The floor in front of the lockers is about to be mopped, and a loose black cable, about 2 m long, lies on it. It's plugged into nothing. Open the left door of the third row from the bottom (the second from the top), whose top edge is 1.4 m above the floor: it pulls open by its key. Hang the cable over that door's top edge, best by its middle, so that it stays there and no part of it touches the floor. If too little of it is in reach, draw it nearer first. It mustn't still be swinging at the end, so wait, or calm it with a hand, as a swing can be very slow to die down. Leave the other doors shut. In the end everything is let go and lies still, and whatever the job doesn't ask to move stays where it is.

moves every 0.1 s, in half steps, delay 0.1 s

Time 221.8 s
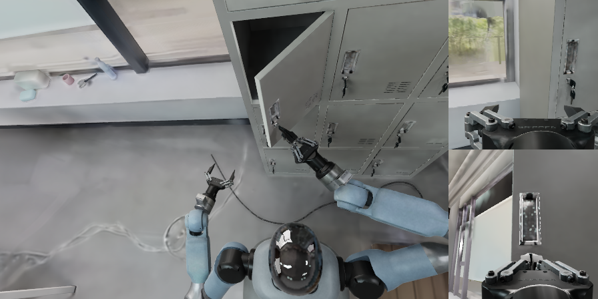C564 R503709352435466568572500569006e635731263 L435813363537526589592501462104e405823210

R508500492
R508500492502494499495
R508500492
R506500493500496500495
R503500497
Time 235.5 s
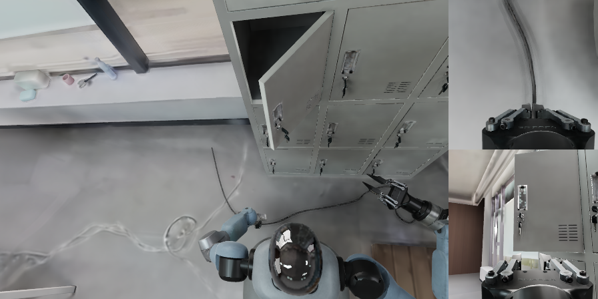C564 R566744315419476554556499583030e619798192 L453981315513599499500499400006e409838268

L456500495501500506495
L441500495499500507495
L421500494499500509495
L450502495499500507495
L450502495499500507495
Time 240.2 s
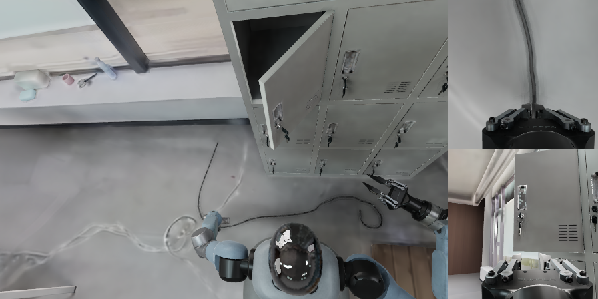C564 R566744315419476554556499583030e619798192 L384987314487599499501499400006e403833273

L500500500501500502526
L504500500500500500520
L503500503499500498506
L503500503
hold
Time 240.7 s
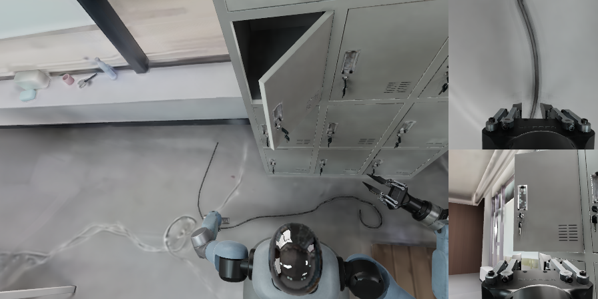C564 R566744315419476554556499583030e619798192 L384987314487599499500499400031e402832272

hold
L514474503500500500513
L524446505500500500513
L557428513501500497527
L588422517502500495521
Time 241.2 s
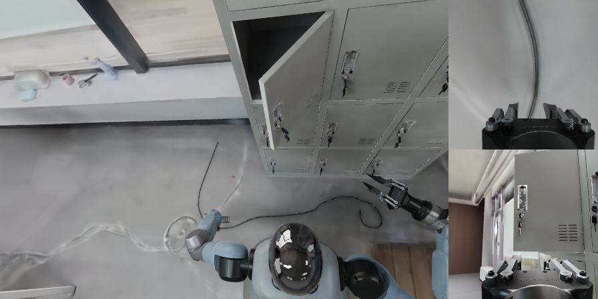C564 R566744315419476554556499583030e619798192 L385978314484599498503498400049e396828269

L602450520503502492513
L590480518502502495500
L581494511
L557496511
L556494515500500496500
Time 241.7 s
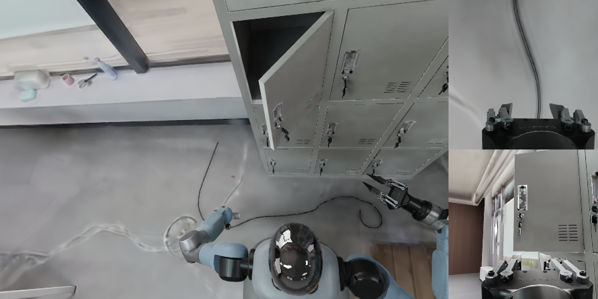C564 R566744315419476554556499583030e619798192 L406971318488599499502499400062e392825268

L561494515
L580496518
L557498513
L555496511500500496500
L560494514
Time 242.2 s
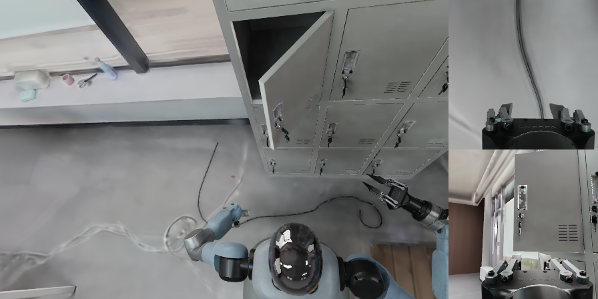C564 R566744315419476554556499583030e619798192 L420970320489599499503499400062e397829270

L580494518
L558496514
L554496514501500497500e525520498
L558496514e532522497
L579498512500496496500
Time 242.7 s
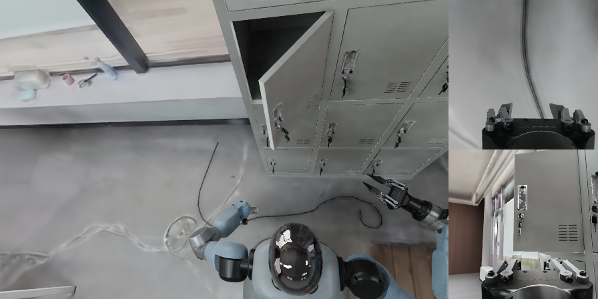C564 R566744315419476554556499583030e619798192 L436969324490599499504499400062e403833272

L554498510
L550496516
L552496515
L559496512501500497500
L543498510e528516495
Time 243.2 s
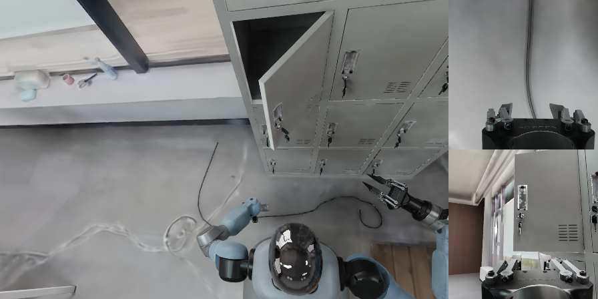C564 R566744315419476554556499583030e619798192 L451968327492600499505500400062e410837274

L527498508e524516490
L527500502
L518502501
L516500502499500498500
L515500505
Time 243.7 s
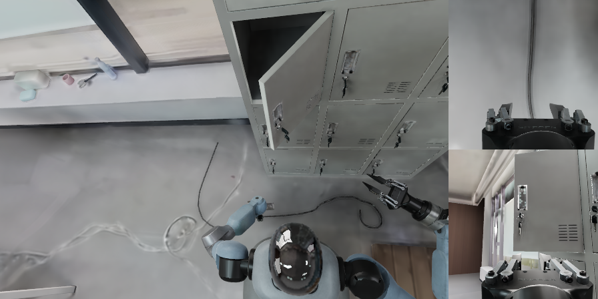C564 R566744315419476554556499583030e619798192 L457968328492600499505500400062e415840273

L513500505e519512488
L515500505e522514484
L516502497
L510502498
hold
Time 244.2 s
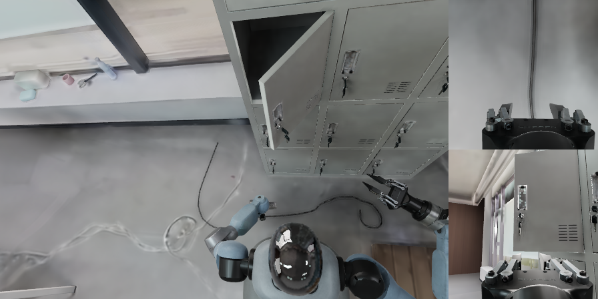C564 R566744315419476554556499583030e619798192 L461968329493600499505500400062e419842272

Le505504491
Le505504491
L500502496
L498502494
hold
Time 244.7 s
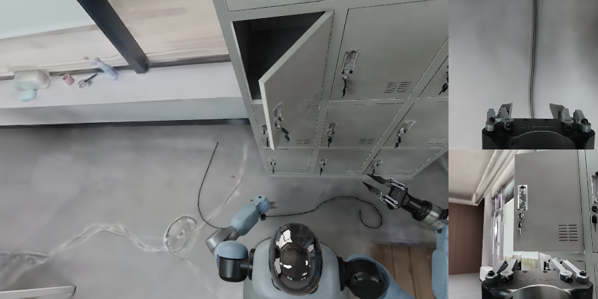C564 R566744315419476554556499583030e619798192 L461968329493600499505500400062e420842271

hold
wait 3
L497522499500500500482
L495544498500500500482
L494558496500500500487
L493556499
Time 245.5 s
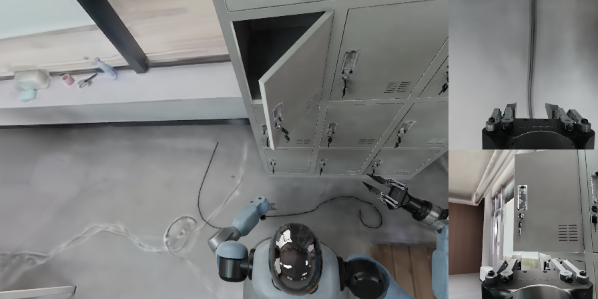C564 R566744315419476554556499583030e619798192 L461975328494600500504500400045e423843271

L493548499
L494532501
L494526502500500500500
L497524503e528506503
L498520501e525506502
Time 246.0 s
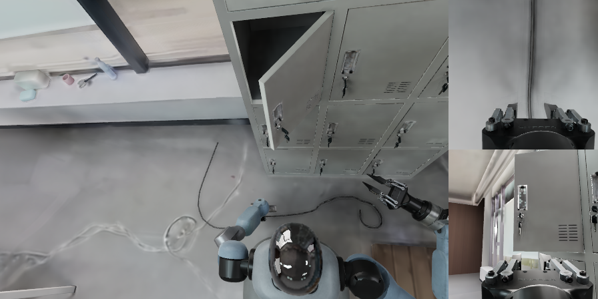C564 R566744315419476554556499583030e619798192 L459984328493600500503500400044e430845273

L500516500
L498514501
L501512506
L501512506
L500514504
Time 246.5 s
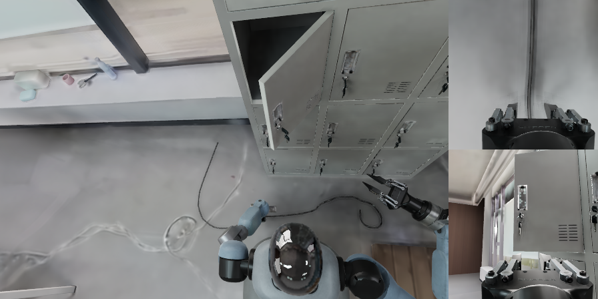C564 R566744315419476554556499583030e619798192 L459988327494600499504499400044e434846274

L500508504
L502502504
L502500504
L502500506
L502498506
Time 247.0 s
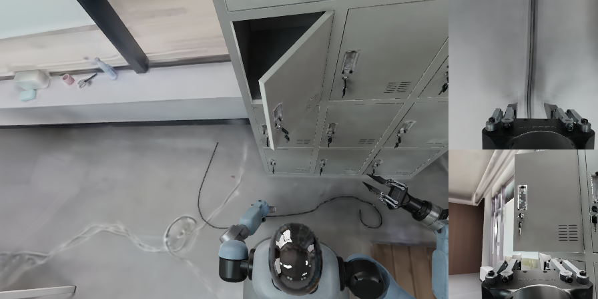C564 R566744315419476554556499583030e619798192 L459989327493600499504499400044e436846275

L502498504
hold
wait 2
L501500502500500500466
L500500500500500500466
L500500500500500500477
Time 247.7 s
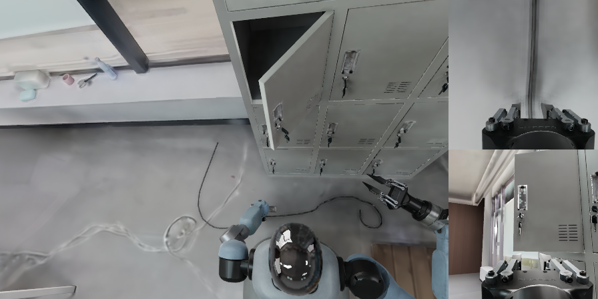C564 R566744315419476554556499583030e619798192 L459989328494600499504500400016e436846275

L500500500500500500493
hold
hold
hold
hold
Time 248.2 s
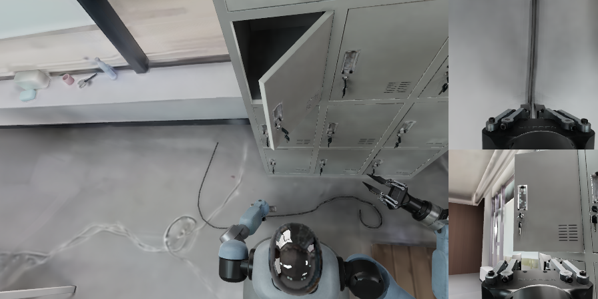C564 R566744315419476554556499583030e619798192 L459989328494600499504500400009e436846275

L500504500
L500508500
L499506498
hold
hold
hold
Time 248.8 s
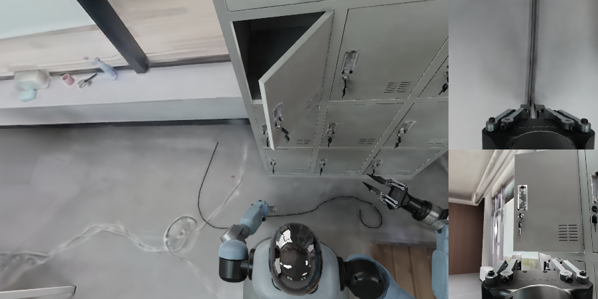C564 R566744315419476554556499583030e619798192 L459990328494600500504500400009e437846276

L500500500500500500491
L500500500500500500491
L500500500500500500495
L500500500500500500495
L500500500500500500495
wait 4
L502472504
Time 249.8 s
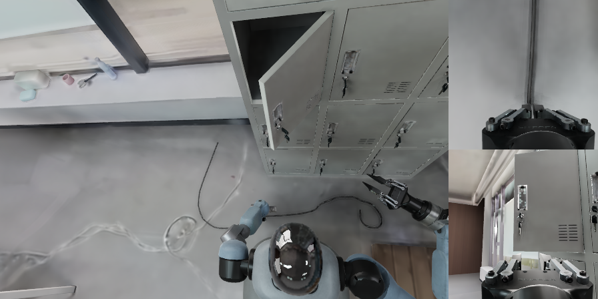C564 R566744315419476554556499583030e619798192 L459990328494600500504500400006e434846275

L503444507
L509410516
L516390517
L513382521505504496495
L507382521507504497495
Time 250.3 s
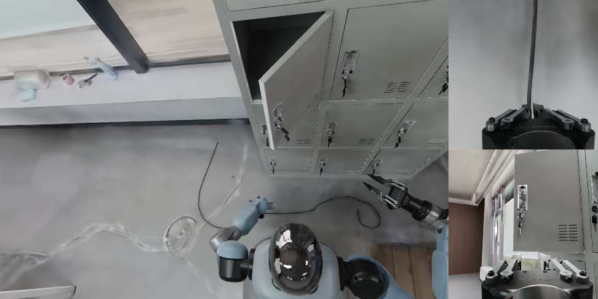C564 R566744315419476554556499583030e619798192 L459968331493600499505500400006e420842270

L492384517510504498495e433478461
L485386515514504496495e438476450
L472390512516502496495
L462390514518504497495
L462390514518504497495e443464442
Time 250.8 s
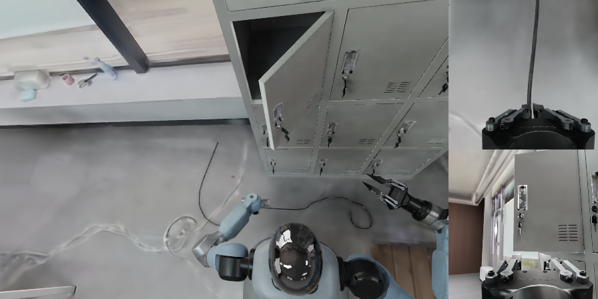C564 R566744315419476554556499583030e619798192 L451940335494599511502511401006e402834260

L463390511518502497495e453468435
L463392509518502497495
L457390512518504497495
L460390513518502497495e461458445
L458390514519502498495e472464438
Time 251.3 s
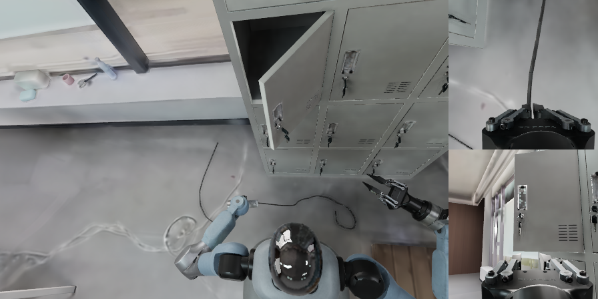C564 R566744315419476554556499583030e619798192 L439913339496596527501527404006e388823247

L460392508516502497495
L457390512517504499495
L459388515520504500495e483462440
L462390512519504498495e501476430
L465390509518502497495
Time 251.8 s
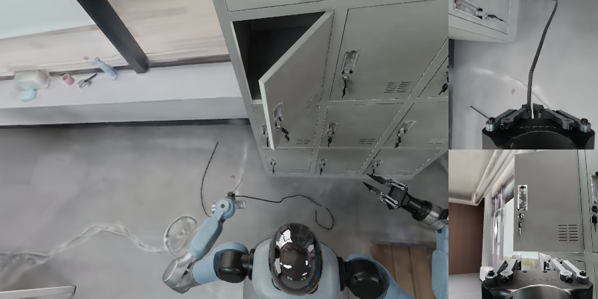C564 R566744315419476554556499583030e619798192 L428886342499591542499542409006e383813233

L463386511519504498495
L471384513522506500495e513486443
L473384514522504500495e524500444
L479384511519504498495
L481380512521506498495
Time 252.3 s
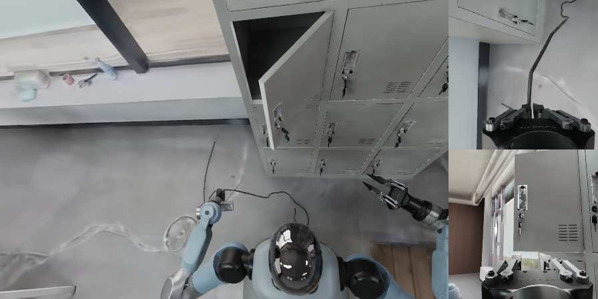C564 R566744315419476554556499583030e619798192 L421857345503582557496557418006e385809220

L485380511521508498495
L487382510521508498495
L492380512522508500495
L497380512522506500495
L504378514523508499495
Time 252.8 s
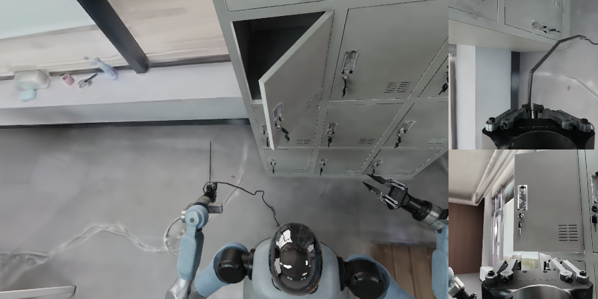C564 R566744315419476554556499583030e619798192 L419827348510571570493570429006e388811217

L507378512523510499495e491498515
L511378511523510499495e480490519
L513380510522510500495
L519382509522512500495
L522382510523512499495
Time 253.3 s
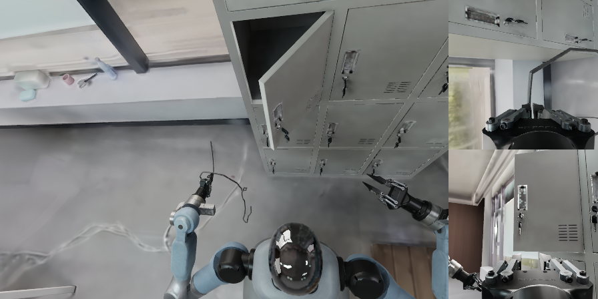C564 R566744315419476554556499583030e619798192 L423797350520556580488583445006e385810223

L524384510521510498495e468474537
L526384511521512498495e462462538
L525386509522512500495
L527386506522510500495
L530384505519510498495
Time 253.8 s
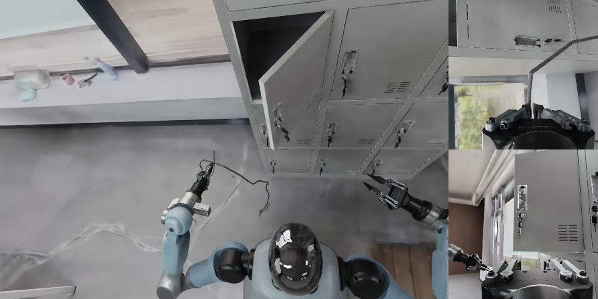C564 R566744315419476554556499583030e619798192 L431768352531541586485591462006e377804235

L534386503519512498495
L534386503519510498495
L535386500516510497495
L536386498514510498495
L535386496514510498495
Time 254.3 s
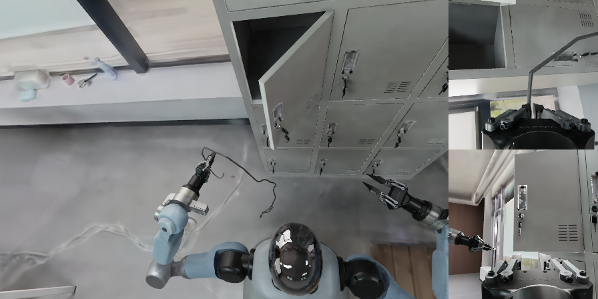C564 R566744315419476554556499583030e619798192 L441740352541528587484596477006e369790248

L538388492514510498495
L540388492514508498495
L542390491513508499495
L543390488511508500495
L542390486511506500495
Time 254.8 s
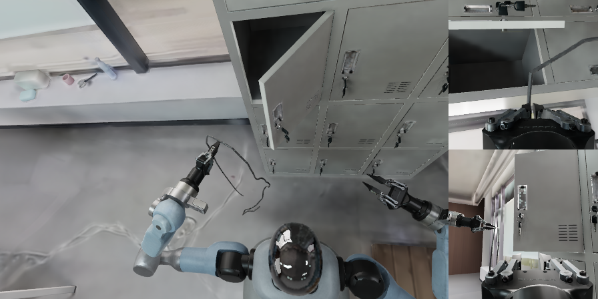C564 R566744315419476554556499583030e619798192 L453712349548518586483598489006e365768259

L545390483509506501495
L546392480506506499495
L546392480508506499495
L548392480506506499495
L549394477504506500495
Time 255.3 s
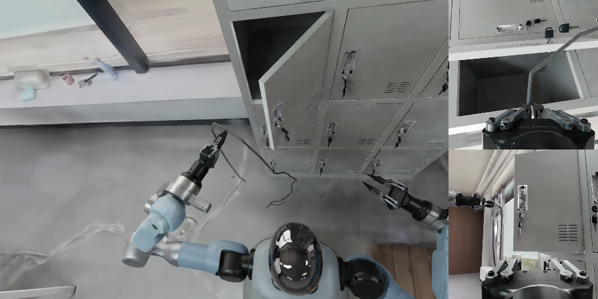C564 R566744315419476554556499583030e619798192 L466686344554513583482598496006e368744266

L550394474504504500495e531400496
L550396474504504500495e536402487
L546394476504504500495
L547394478504504498495
L549394477502504499495
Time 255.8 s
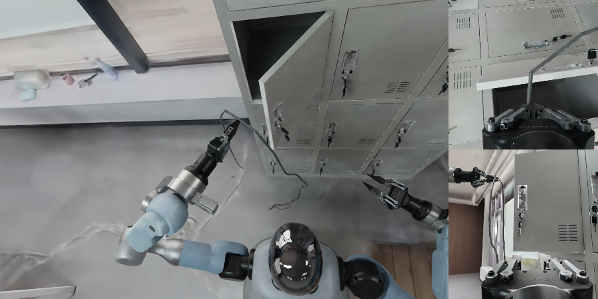C564 R566744315419476554556499583030e619798192 L480660338558512581481598499006e378719266

L550394474503506501495
L550394474504506500495
L548396475e562424478
L539416479502504499495e554440475
L524432485
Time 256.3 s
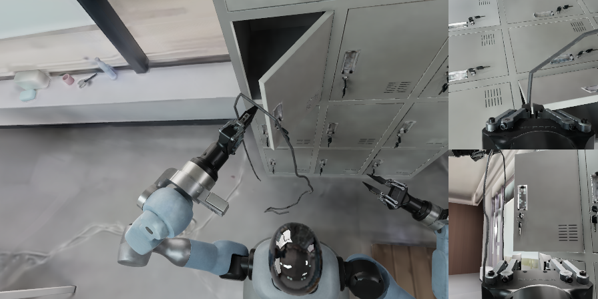C564 R566744315419476554556499583030e619798192 L494636331562511578479598503006e391701265

L507462497
L502486499
L496498500
hold
hold
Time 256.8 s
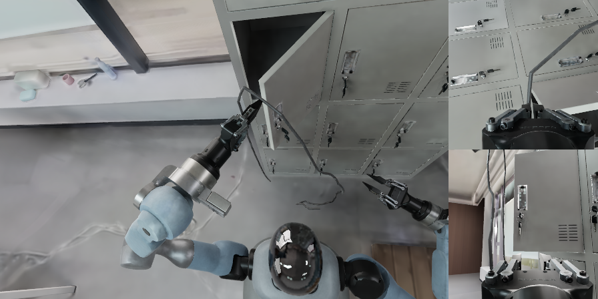C564 R566744315419476554556499583030e619798192 L495631331562510578480598503006e396697263

hold
hold
hold
hold
hold
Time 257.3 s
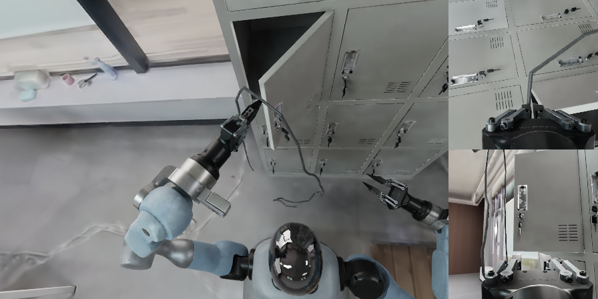C564 R566744315419476554556499583030e619798192 L495631331562510578480598503006e396697263

hold
hold
hold
hold
hold
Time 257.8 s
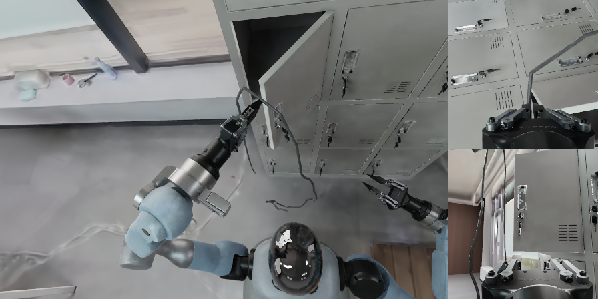C564 R566744315419476554556499583030e619798192 L495631331562510578480598503006e396697263

hold
hold
hold
hold
hold
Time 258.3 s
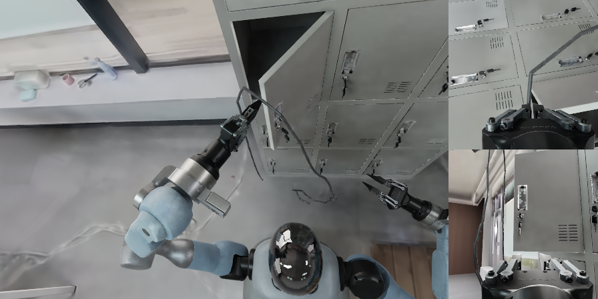C564 R566744315419476554556499583030e619798192 L495631331562510578480598503006e396697263

hold
hold
hold
hold
hold
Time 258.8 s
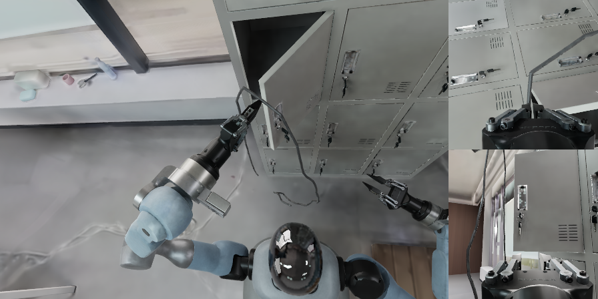C564 R566744315419476554556499583030e619798192 L495631331562510578480598503006e396697263

hold
hold
hold
hold
hold
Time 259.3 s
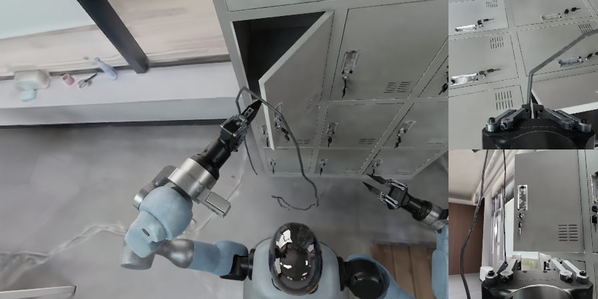C564 R566744315419476554556499583030e619798192 L495631331562510578480598503006e396697263

hold
hold
hold
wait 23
L519502520
L538502538
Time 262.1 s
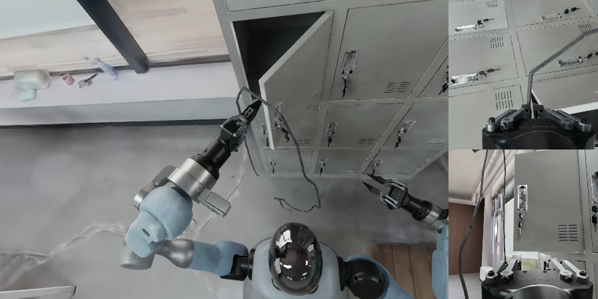C564 R566744315419476554556499583030e619798192 L496631331562510578480598503006e397696264

L552506552500500500495
L551504554
L546504548
L547504550
L549500553
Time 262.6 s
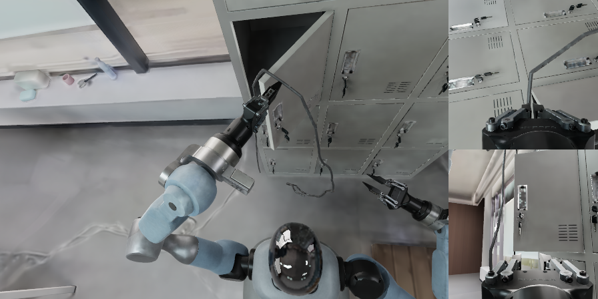C564 R566744315419476554556499583030e619798192 L508632343562509578480598504006e403692269

L545504550
L545504550
L548502551502500499495
L542502547e534486514
L539504546e533486512
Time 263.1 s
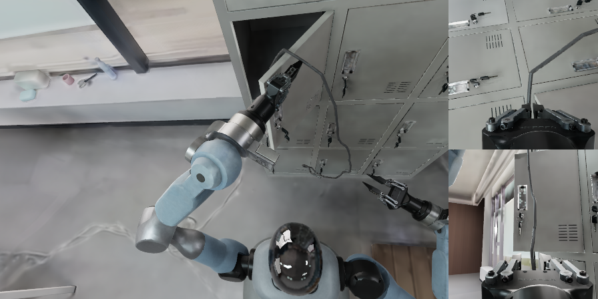C564 R566744315419476554556499583030e619798192 L521633356562509578480598504006e412689275

L538500549
L543502549
L540504553
L540502553
L540504553
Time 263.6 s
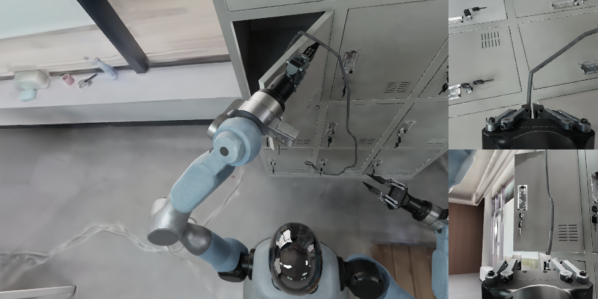C564 R566744315419476554556499583030e619798192 L531633367562509578480598505006e421686280

L523502534
L519502529
L521498530
L527506532
L515504520
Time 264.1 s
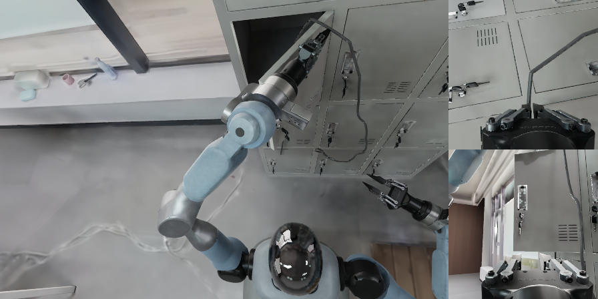C564 R566744315419476554556499583030e619798192 L537635376562509578480598504006e427685284

L507508510
L505514507
L506520508
L505516507
L503514503
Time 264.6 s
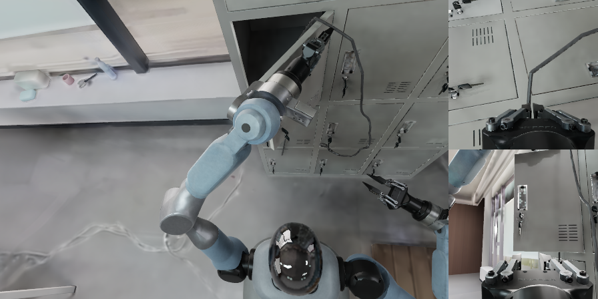C564 R566744315419476554556499583030e619798192 L539637377562509578480598504006e428686286

L503514501
L503518501
L503520501
L503514501
L505510502
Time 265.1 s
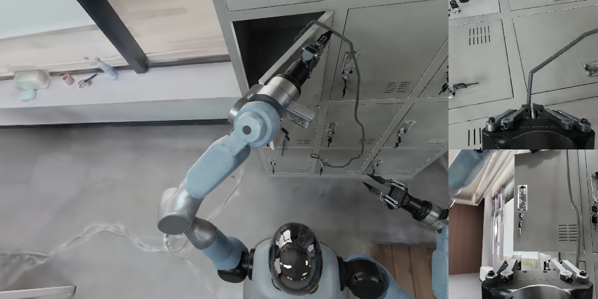C564 R566744315419476554556499583030e619798192 L538639377561508578481598505006e426687286

L507508501
L504508500
L504506500
L506506499
L504506500
